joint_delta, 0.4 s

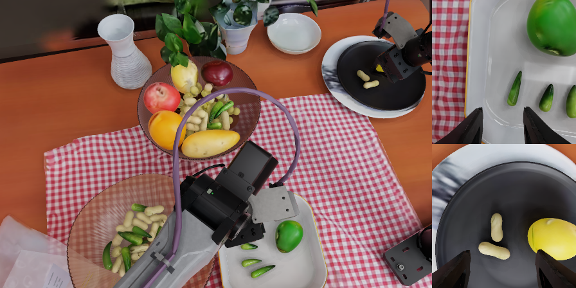R joints -26 101 66 -31 -12 -36, 378 -549 84, 45 0 -89, 18 -98 9, 53. L joints -64 136 120 -57 8 39, 213 -89 81, 0 -32 -95, -97 22 -8, 33. Camera 117 25 698, 38 -19 -91, -45 -89 0

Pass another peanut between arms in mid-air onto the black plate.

R500500500500500500499 L499486496510518498501
